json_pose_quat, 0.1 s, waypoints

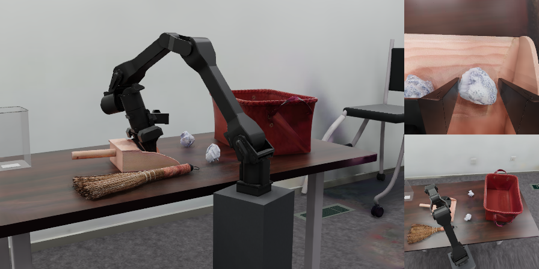R 362 -14 29, -22 -20 -95, -87 48 10, 49. Camera -568 901 338, 62 -76 -19, -78 -63 0
{"arm": {"position": [0.362, -0.014, 0.029], "rotation": [0.150, 0.509, -0.847, 0.031], "gripper": 0.049}}

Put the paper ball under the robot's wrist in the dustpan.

{"arm": {"position": [0.364, -0.011, 0.045], "rotation": [0.152, 0.509, -0.847, 0.032]}}
